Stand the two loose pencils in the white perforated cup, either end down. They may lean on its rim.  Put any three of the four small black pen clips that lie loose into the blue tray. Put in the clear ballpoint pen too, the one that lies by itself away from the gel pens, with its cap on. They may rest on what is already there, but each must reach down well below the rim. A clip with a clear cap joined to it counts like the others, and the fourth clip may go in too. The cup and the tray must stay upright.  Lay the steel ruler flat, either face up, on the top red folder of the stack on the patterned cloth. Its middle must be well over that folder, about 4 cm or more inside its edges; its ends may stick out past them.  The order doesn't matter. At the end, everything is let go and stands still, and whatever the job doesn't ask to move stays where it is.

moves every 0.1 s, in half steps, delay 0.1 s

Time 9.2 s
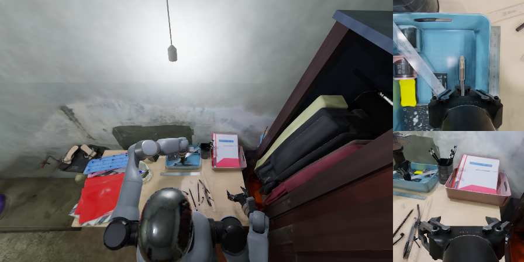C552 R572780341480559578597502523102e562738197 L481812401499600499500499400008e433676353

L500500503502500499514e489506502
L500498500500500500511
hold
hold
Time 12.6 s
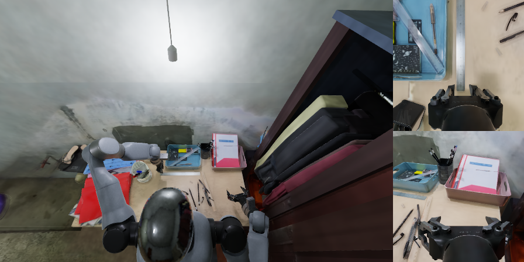C552 R572780341480559578597502523102e562738197 L442800379507600500502500400035e397652338

L497524503e512510511
L497524503
L496524498
L498518501
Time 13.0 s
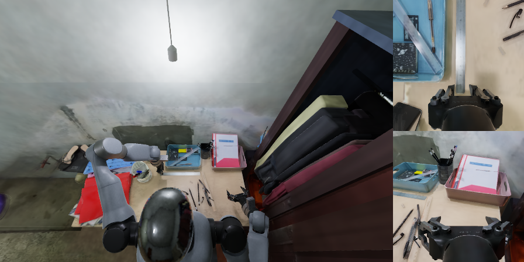C552 R572780341480559578597502523102e562738197 L441805379507600500503500400035e398655341

L498514501
L498514501
L498510501
L498512501
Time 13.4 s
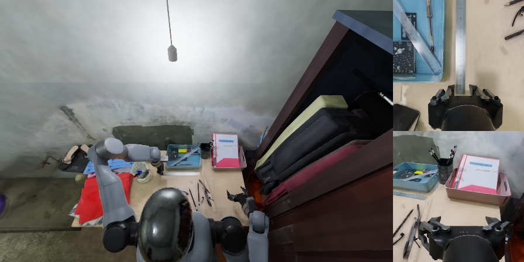C552 R572780341480559578597502523102e562738197 L441807379507600500503499400035e399657342

L500514503
L500512500
L501504502
hold
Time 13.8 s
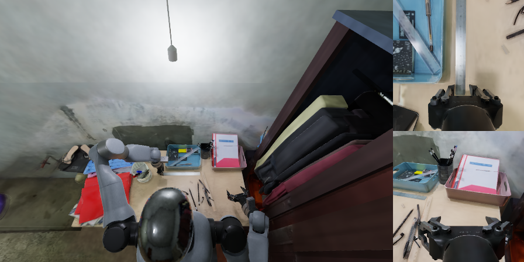C552 R572780341480559578597502523102e562738197 L441809379507600500503499400035e399659342

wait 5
L499502498
hold
L498506501499500498500
L498510504499502498500
L497512505
L497506503
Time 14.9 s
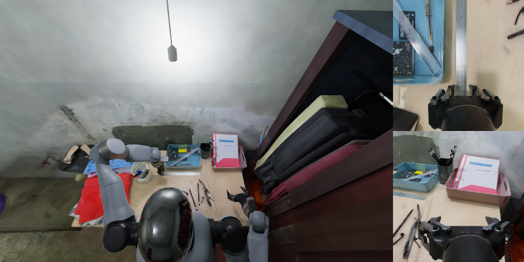C552 R572780341480559578597502523102e562738197 L442811380508600499502499400035e399660343

L497508500
L498510501
L498514501
L498508501
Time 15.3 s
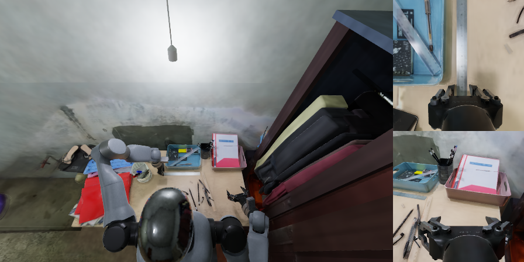C552 R572780341480559578597502523102e562738197 L441812380508600499502499400035e400661344

L498504501
L498504501
L498506501
L500508500
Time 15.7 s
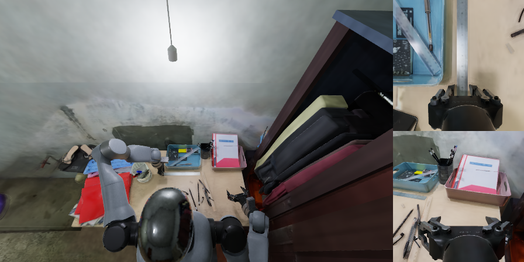C552 R572780341480559578597502523102e562738197 L441814380508600499502499400035e400662344

L498506501
L500500500
L500500500
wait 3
L499504498
L499504498500500500465
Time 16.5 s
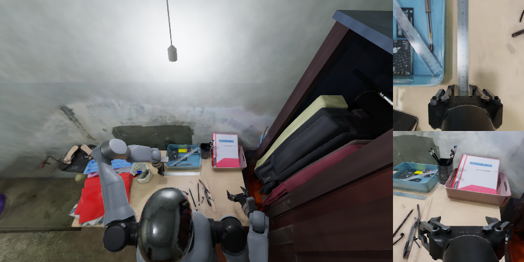C552 R572780341480559578597502523102e562738197 L441814380508600499502499400035e400662344

L500504500500500500465
L499504498500500500475
L499502498500500500475
L500502497500500500475
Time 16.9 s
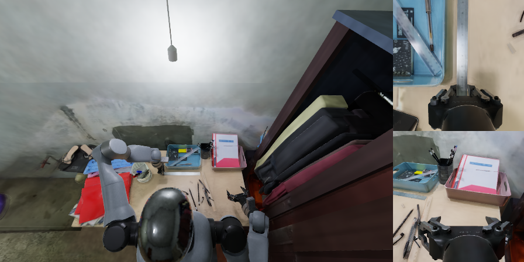C552 R572780341480559578597502523102e562738197 L441814380508600500502499400026e400662344

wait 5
L498480494
L498458491
L493440483
L489436472
L490462477
